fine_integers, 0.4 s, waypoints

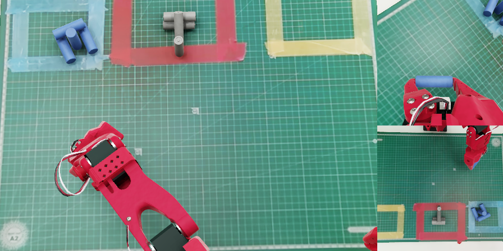R 180 150 51, 31 24 -92, 79 -60 11, 48. Camera -10 1 871, 26 1 -96, 0 -100 -1
17997,14960,5076,-26781,-13740,-5950,4787

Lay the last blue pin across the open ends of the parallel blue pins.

28173,16093,5848,-26563,-8546,-10953,3740
